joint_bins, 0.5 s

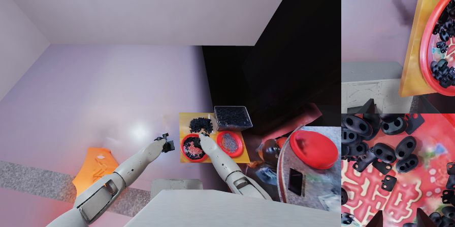R joints -7 -10 24 53 -72 -39 -44, 427 -177 58, -1 1 -100, -44 -90 0, 30. L joints 9 24 -50 -70 91 36 -29, 397 52 122, 7 -37 -93, 17 -91 38, 38. Torso joints -169. Base. Camera 161 59 1106, 49 0 -87, 0 -100 0

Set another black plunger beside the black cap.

120 134 128 110 130 139 132 86 128 128 128 128 128 128 128 109 128 128 128 128
